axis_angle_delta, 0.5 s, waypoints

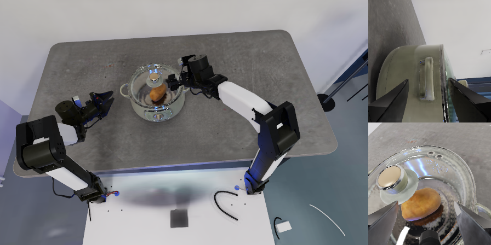R 406 -12 188, 56 61 -56, 51 -79 -34, 63. L 380 256 124, 75 -65 -16, 3 -20 98, 45. Camera -148 -31 867, 46 -1 -89, -5 -100 -1

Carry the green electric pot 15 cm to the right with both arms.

right position: -0.2 -8.3 -1.3; rotation: 0.86 0.37 -0.34 38.3; gripper: 4.4
left position: 0.0 0.0 0.1; rotation: -0.59 -0.72 -0.35 0.1; gripper: 4.4
